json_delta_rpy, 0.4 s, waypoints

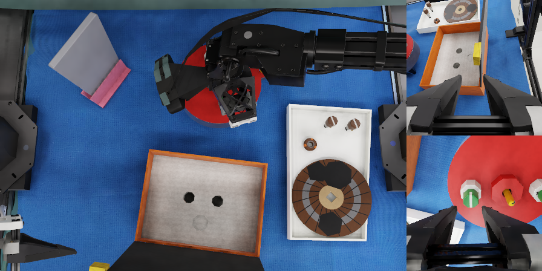R 77 -44 140, -1 -3 -100, 96 28 -2, 31. L -212 198 245, 10 -87 -48, -97 1 -23, 27. Camera -141 -7 792, 21 2 -98, 1 -100 -2

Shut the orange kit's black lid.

{"right": {"position": {"x": -0.5, "y": 2.9, "z": 11.8}, "rotation": {"roll": 1.7, "pitch": -0.6, "yaw": 0.0}, "grip": 0.46}, "left": {"rotation": {"roll": 0.0, "pitch": -0.1, "yaw": 0.0}, "grip": 0.41}}
